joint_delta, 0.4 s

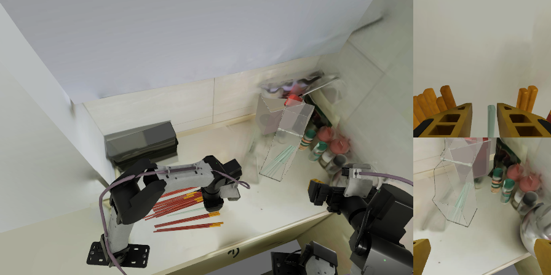R joints -24 29 58 -63 -19 -12, 175 -325 280, 84 0 -54, -1 -100 -1, 94. L joints -56 116 79 -55 6 18, 190 5 13, -9 -3 -100, -96 -27 9, 21. Camera -98 12 875, 56 3 -83, 6 -100 0

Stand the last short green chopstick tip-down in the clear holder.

L504517500479515506501
